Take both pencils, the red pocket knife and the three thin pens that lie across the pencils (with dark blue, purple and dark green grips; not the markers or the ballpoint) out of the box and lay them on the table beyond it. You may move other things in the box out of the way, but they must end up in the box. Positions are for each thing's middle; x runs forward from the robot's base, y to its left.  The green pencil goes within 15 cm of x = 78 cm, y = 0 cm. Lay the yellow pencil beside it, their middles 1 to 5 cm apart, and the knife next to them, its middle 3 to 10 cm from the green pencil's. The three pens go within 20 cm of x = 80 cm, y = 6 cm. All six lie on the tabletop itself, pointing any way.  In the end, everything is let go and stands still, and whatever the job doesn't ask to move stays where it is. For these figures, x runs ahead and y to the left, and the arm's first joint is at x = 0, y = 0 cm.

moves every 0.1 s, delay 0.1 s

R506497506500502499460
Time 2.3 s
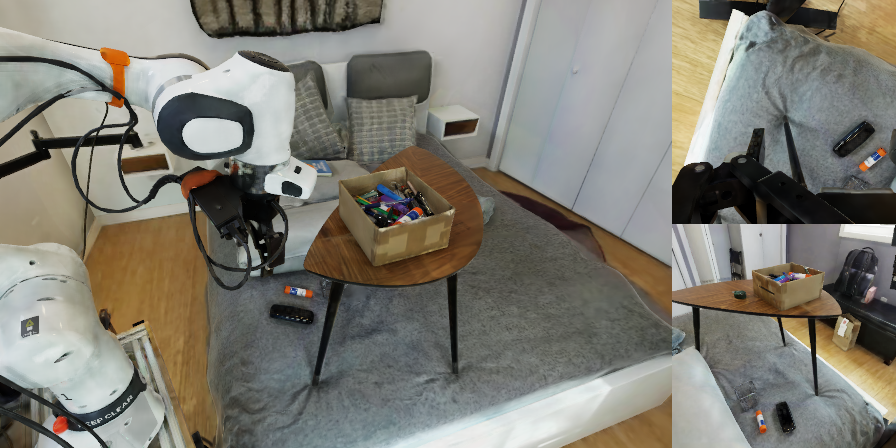C536 R462610373481598501439487578082e368523319

R513495512500503498460
R527489525500506497460
R538485537499509496460
R548484548499511496460
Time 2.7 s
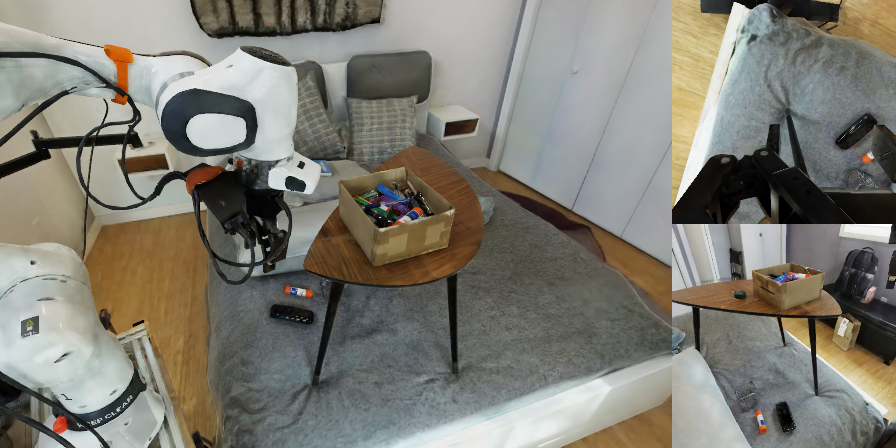C536 R467608377485599502442489580054e372521321

R554485555499512496468
R558488558499512496476
R560491559499512496485
R561494559499513496493
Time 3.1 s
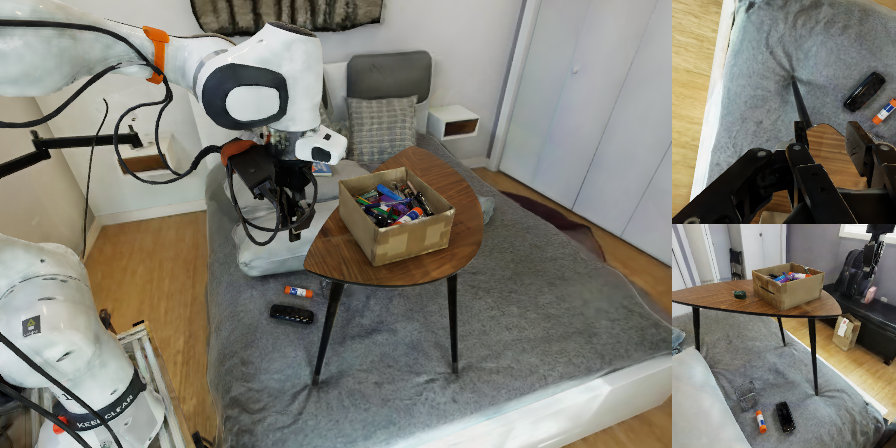C536 R482603392492600503450493586021e383517330

R561496559499514496500
R561499559499514496500
R561501559499514495500
R561503559499514495500
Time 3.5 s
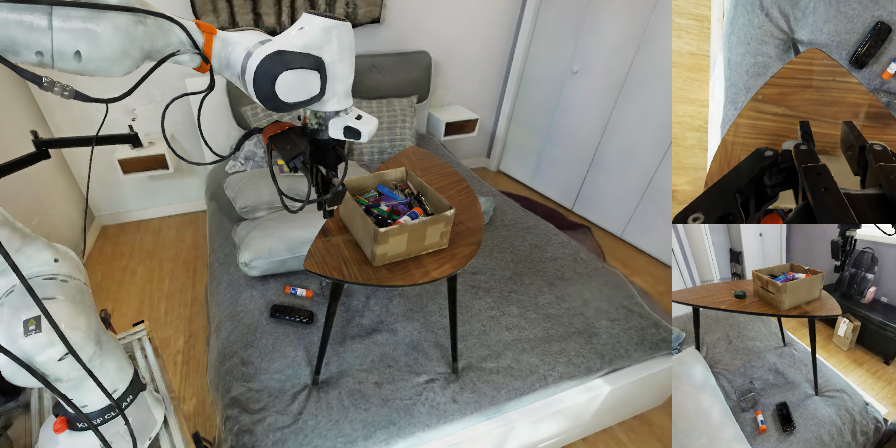C536 R498603407498600503461496592021e398517342

R562505558499513495500
R562506556499512495500
R563507555498512495500
R557507549498511495500
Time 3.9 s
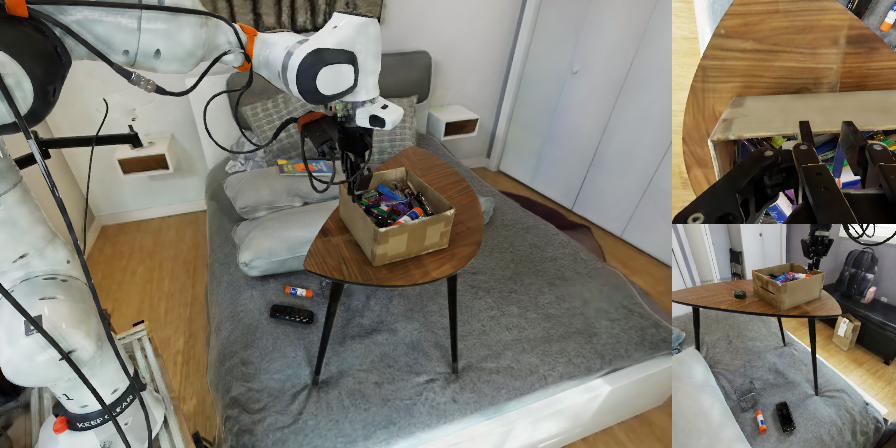C536 R514604424503600504472497596021e413520353

R551506543498510495500
R535504529498507497500
R522501517498504498500
R512499507498502499500
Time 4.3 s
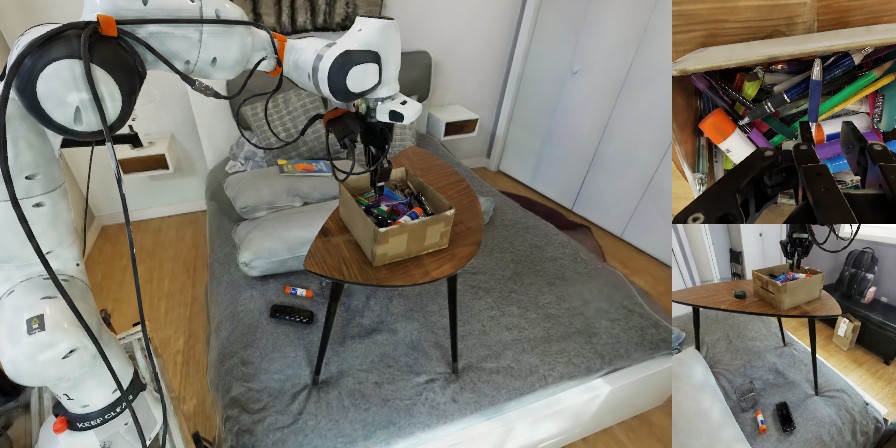C536 R526606434507600503479498598021e423525361

R506497501
R503497499
R501498498
hold
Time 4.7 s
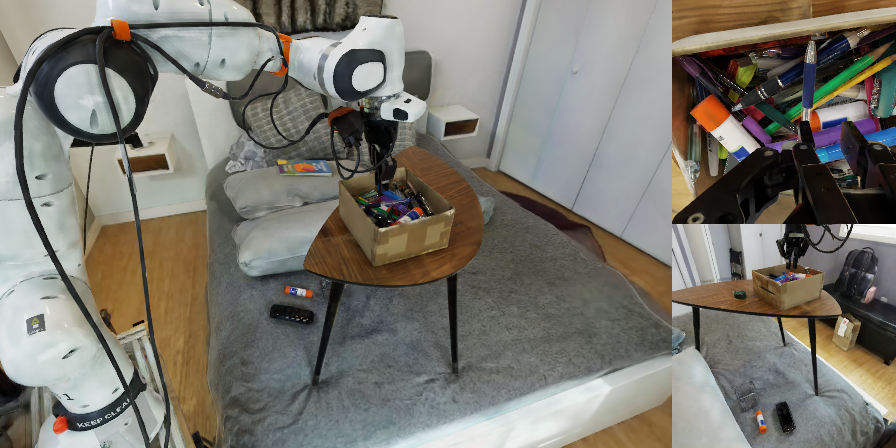C536 R527605434507600503479499598021e424526362

hold
hold
hold
hold
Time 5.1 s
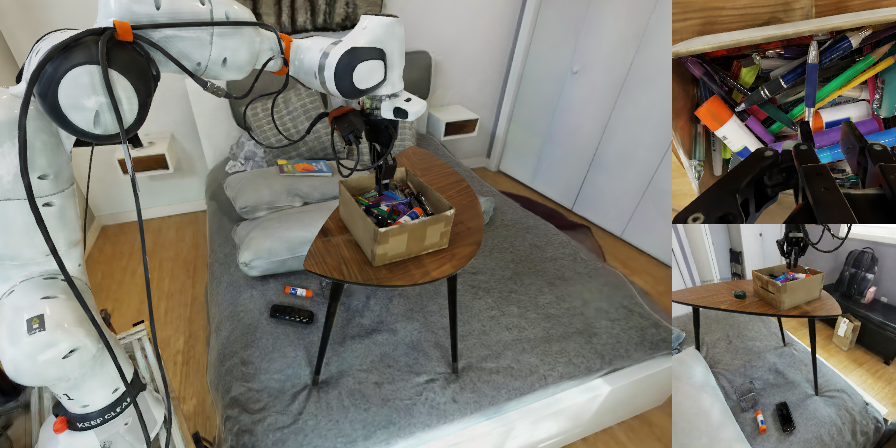C536 R527606434507600502480500598021e425526363

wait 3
R501508498
R503516496500501500500
R503517496
R504520495
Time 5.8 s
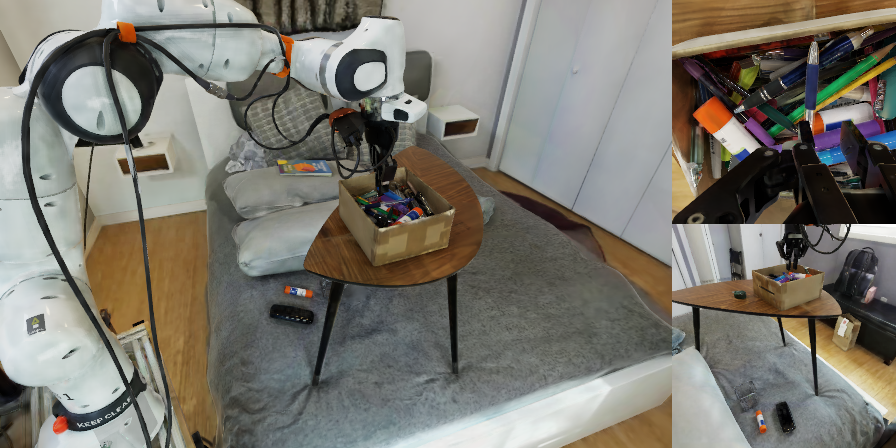C536 R527608434506600501480501598021e426527363

R505519495
R505518495
R504516496502501498500
R504514496502501498500
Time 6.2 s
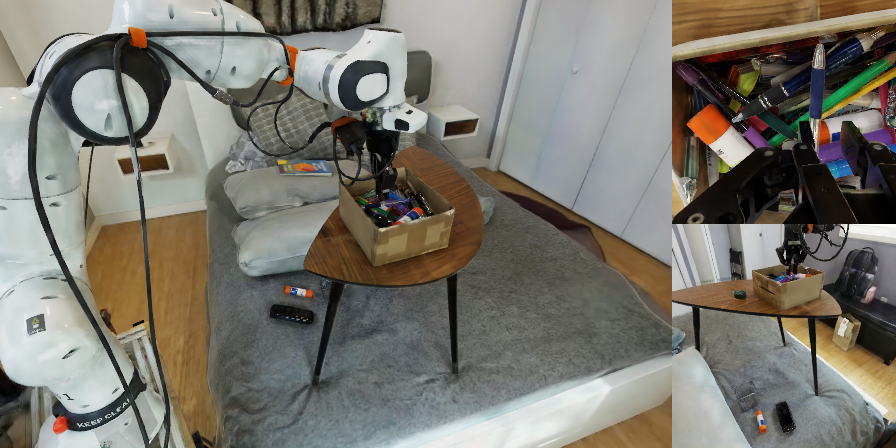C536 R528613434505600500481501598021e427528364

R503513496502501498500
R503512496
R503512496
R503511497
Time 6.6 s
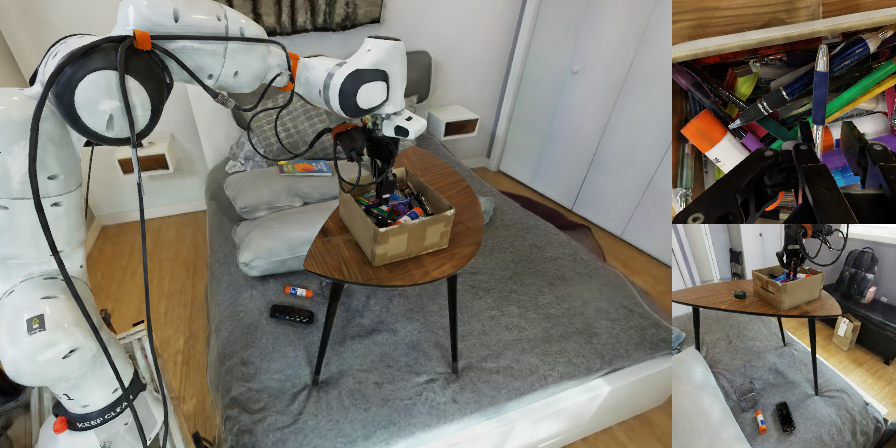C536 R528616434506600500481501598021e427528364

R503508497
R503506497
R503504497
R503503497
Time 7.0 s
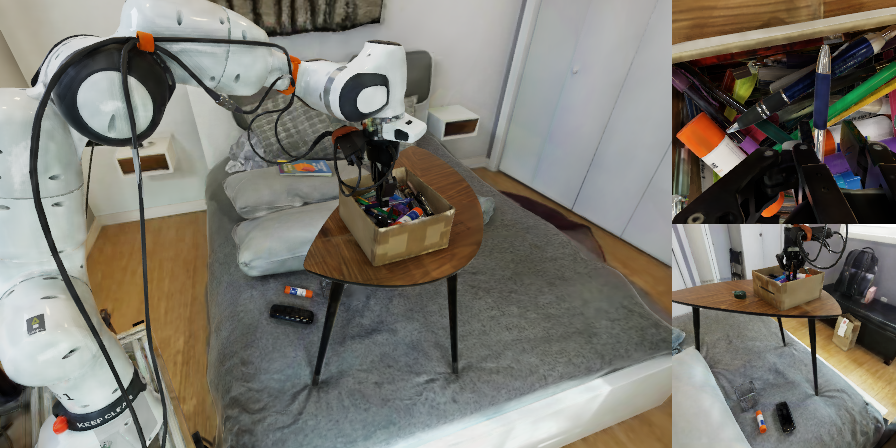C536 R528617434506600500481501598021e427528364

R501503496
R500501496
R498499497
R497497498
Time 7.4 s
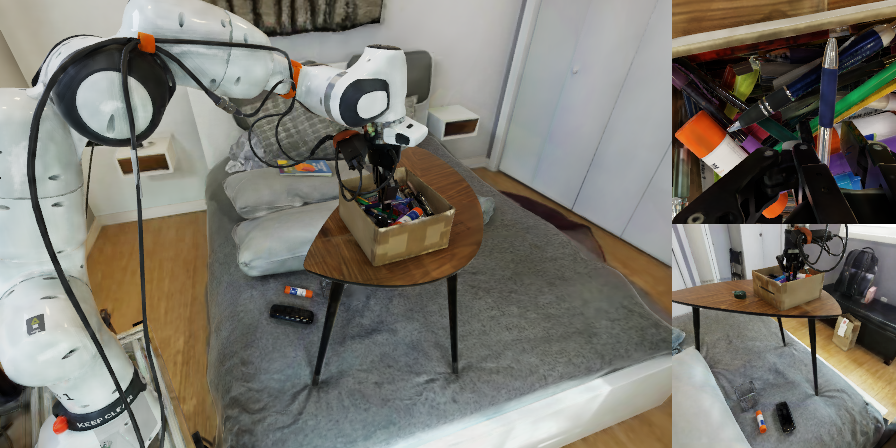C536 R530619433507600501482500598021e427528364

R497496499
R497497500
R498498500
hold
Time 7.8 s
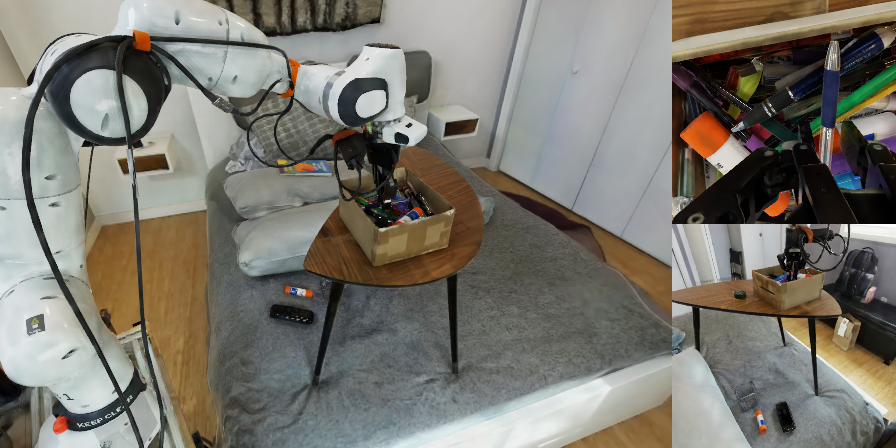C536 R529617433508600501482500598021e427527364

hold
hold
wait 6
R501501501500499500478
R501501501500499500478
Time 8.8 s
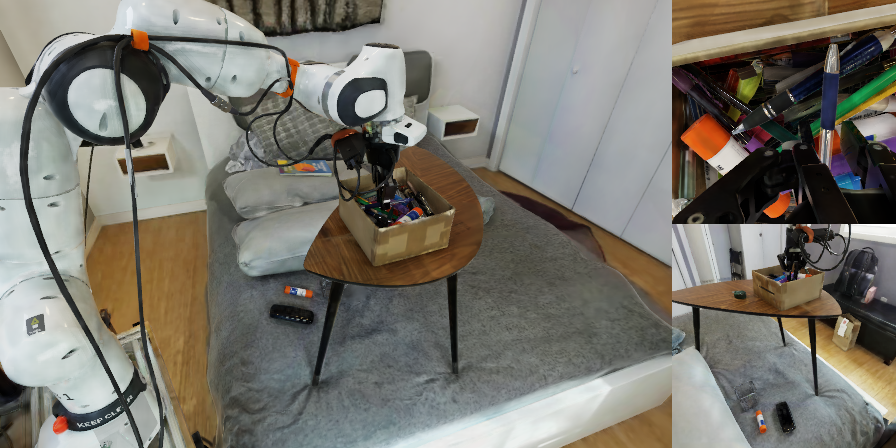C536 R529617433507600502482500598019e426527363

R501501501500500500481
R501501501500500500489
R501501501500500500489
R501501501500500500489
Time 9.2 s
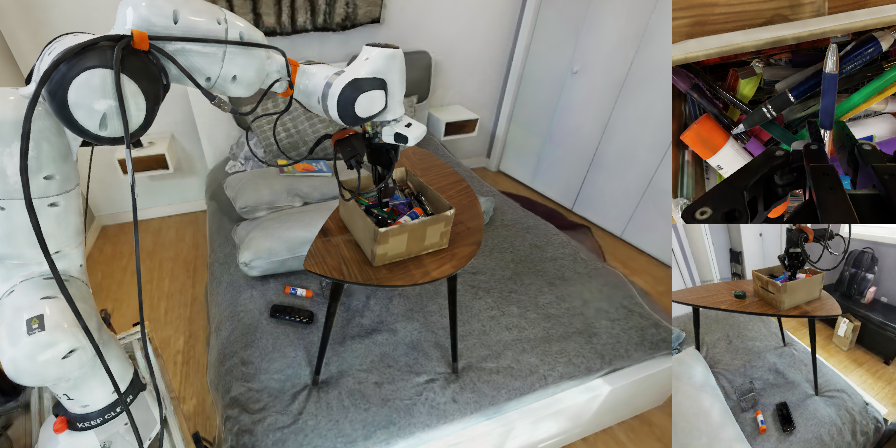C536 R529617433507600502482500598010e426527363

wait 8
R501493501
R501486501
R500479508499497500490
R499474515498494500490
R496472524496491501490
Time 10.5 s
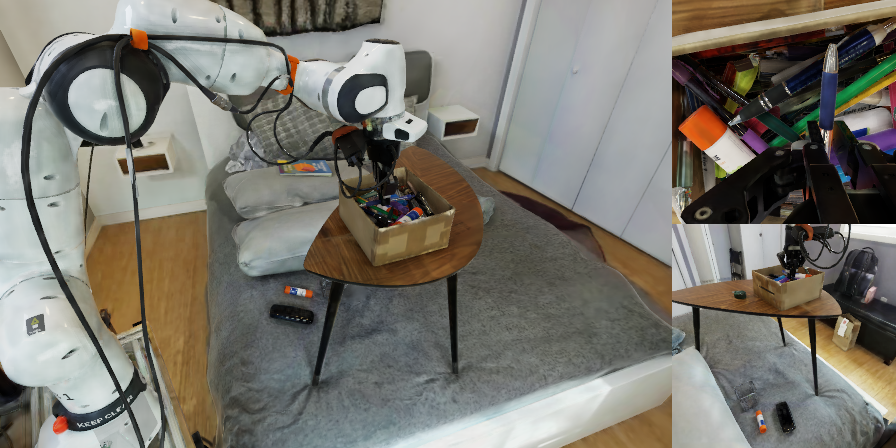C536 R529614435508600503479499598010e427528364

R496473531494488501490
R497476537492485500490
R499479540491484499490
R501486530492488499490
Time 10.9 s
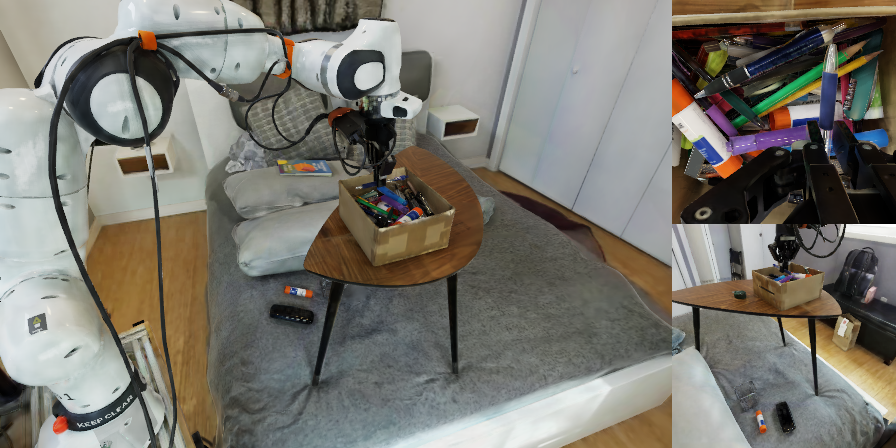C536 R526607446507600501466502594010e429530368

R502488531492487499490
R503489533492485499490
R504490526493488498490
R502492531492486498490
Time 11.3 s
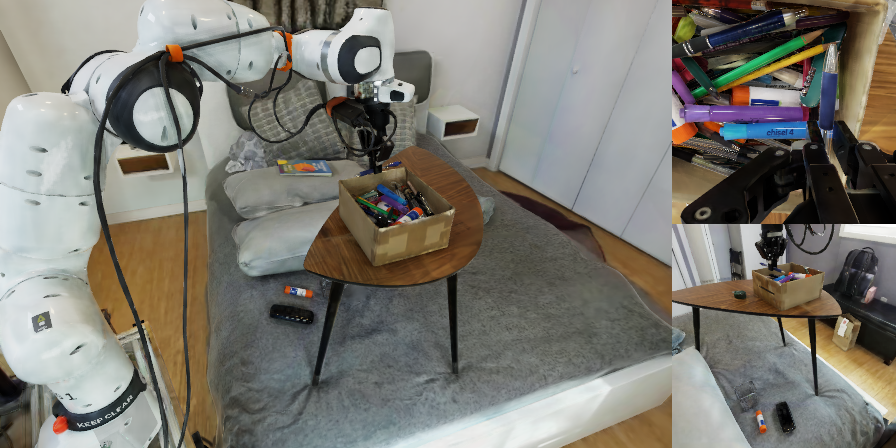C536 R525604457508600498453505588010e432536375

R501495535491484497490
R502495527493487497490
R502500530493486497490
R503504531492484497490
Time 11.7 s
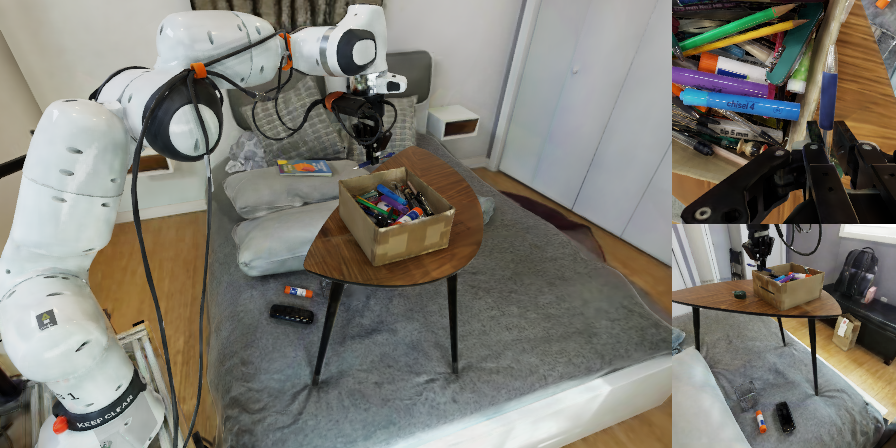C536 R524605467509599495440510580010e436543382

R504512532492482496490
R505519533492481495490
R507528527492481495490
R508533520493481495490
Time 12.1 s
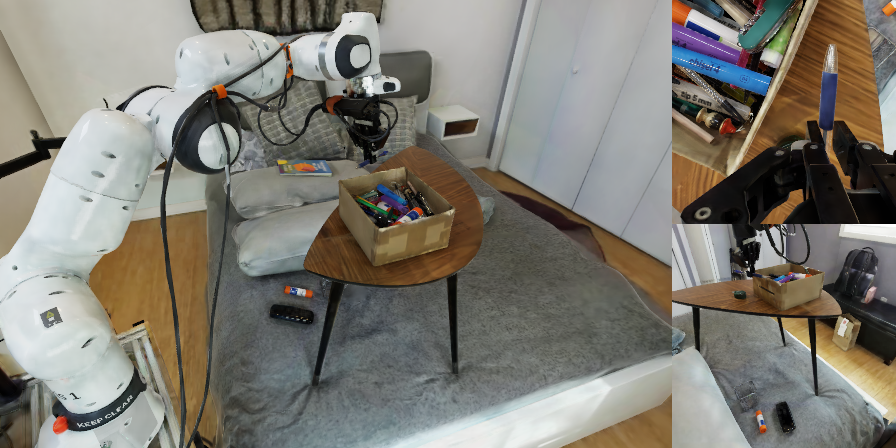C536 R524611477513599492426515566010e438552389

R511536512494483495490
R513535507495485495490
R510525502496488496490
R508522499497491496490
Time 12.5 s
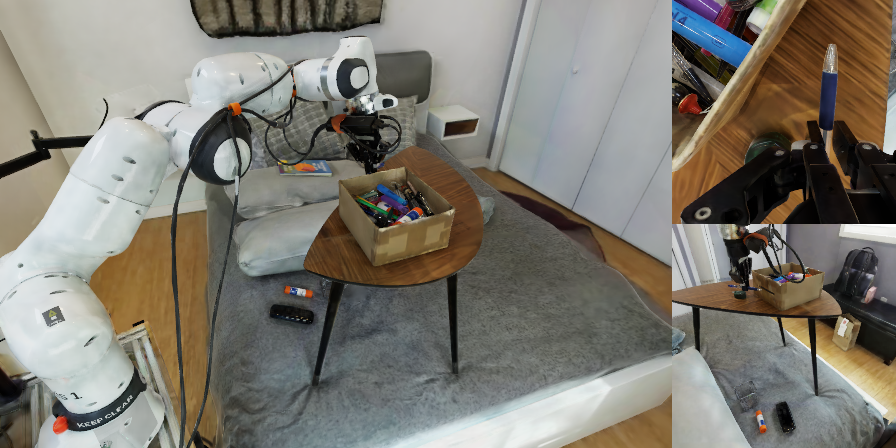C536 R526624481516598491417519553010e440558393

R506517497497493496490
R505515495497494496490
R505513494497495497490
R504509494498496497490
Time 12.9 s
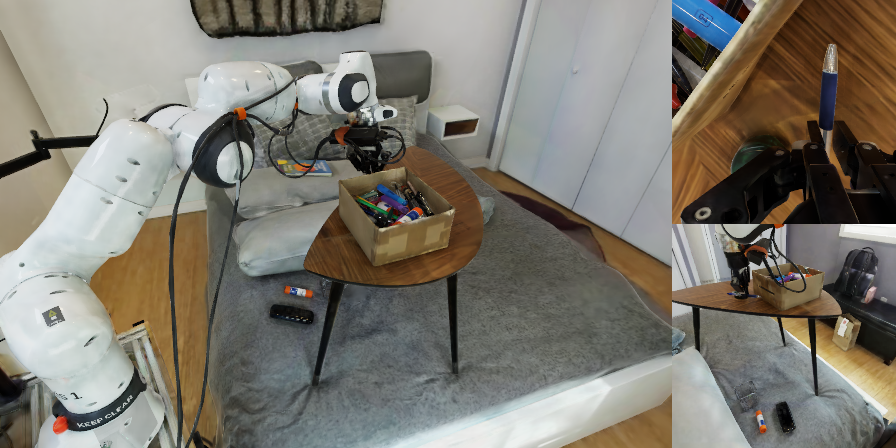C536 R527631482518598491414520547010e440559393

R504506494498497497490
R503505494498498497490
R502505494498499497490
R502505494498499497490
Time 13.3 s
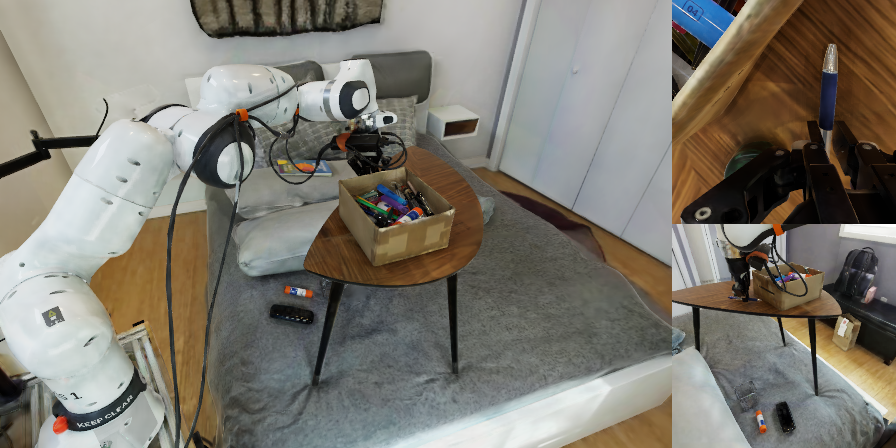C536 R527634482518598491413520546010e441559393

R502505494498500497490
R502504494498500497490
R503501494498500497490
R503498495498500497490
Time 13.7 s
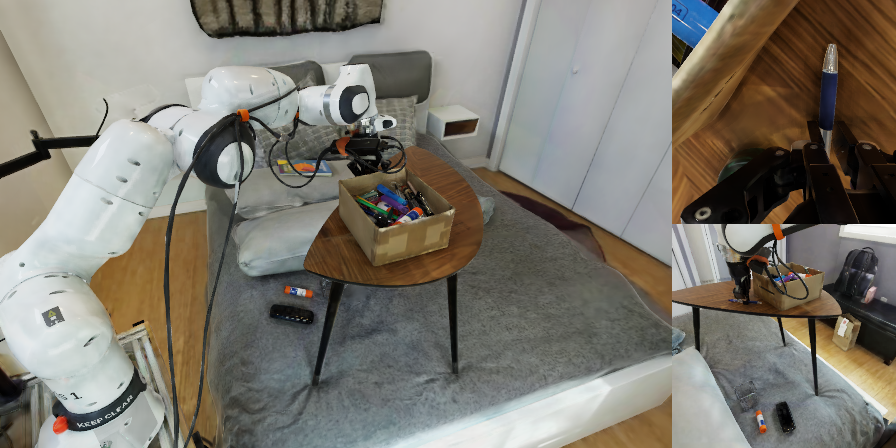C536 R527636482518598491413520545010e441559393

R503497495498500497490
R503497495498500497490
R503497495498500497490
R502497496
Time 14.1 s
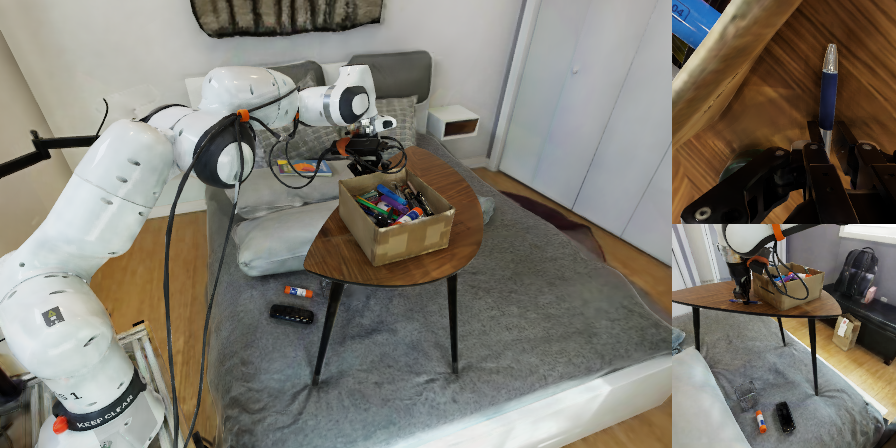C536 R528636481519598490413521545010e441559393

R500497497
R499497497
R498497498
R498498498
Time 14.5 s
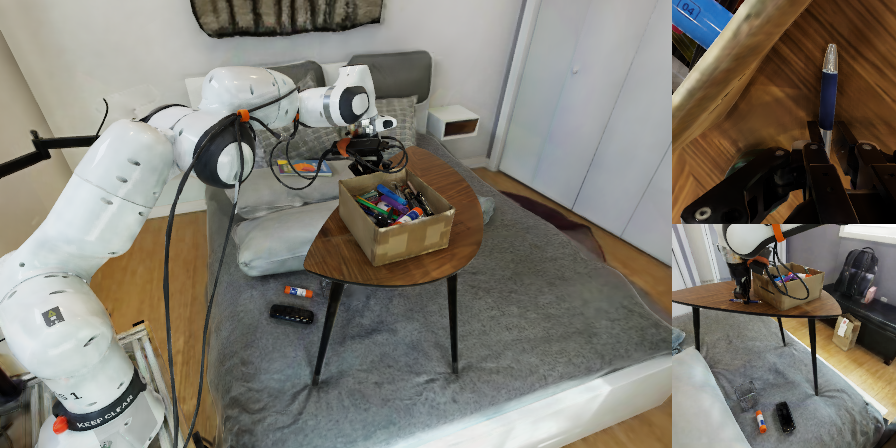C536 R529636481520597490413523544010e440559393

R498498498
R498498498
R498498499
R499498499
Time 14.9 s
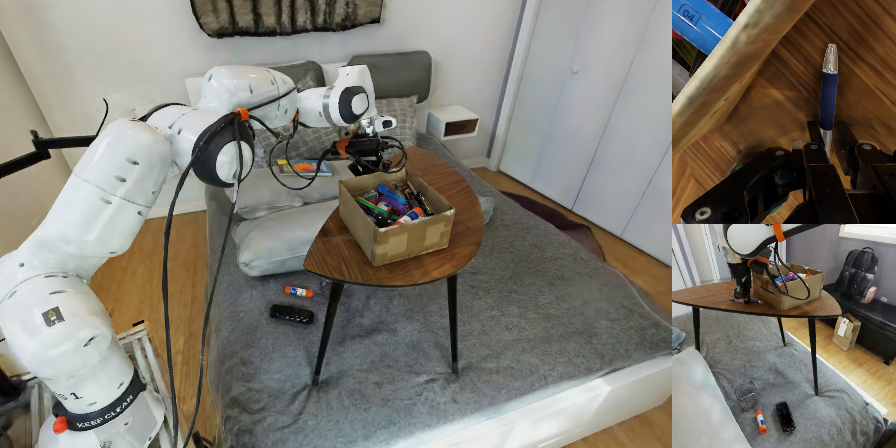C536 R528636480520597489413523545010e440558393

hold
hold
hold
hold
